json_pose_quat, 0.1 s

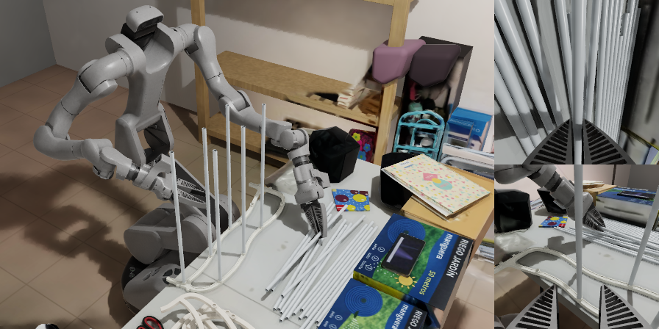R 257 -207 145, 65 57 -50, 66 -75 0, 52. L 612 -20 44, 59 -38 -71, 76 -2 65, 11. Base. Camera 1209 -1250 1246, -49 66 -56, 80 59 0
{"right": {"position": [0.257, -0.207, 0.145], "rotation": [0.175, -0.809, -0.305, -0.470], "gripper": 0.052}, "left": {"position": [0.612, -0.020, 0.044], "rotation": [0.363, 0.705, 0.599, 0.113], "gripper": 0.011}, "base": [0.000, 0.000, 0.000]}

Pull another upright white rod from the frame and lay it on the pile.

{"right": {"rotation": [0.175, -0.810, -0.304, -0.469], "gripper": 0.054}, "left": {"position": [0.613, -0.019, 0.040], "rotation": [0.362, 0.704, 0.600, 0.113], "gripper": 0.000}}
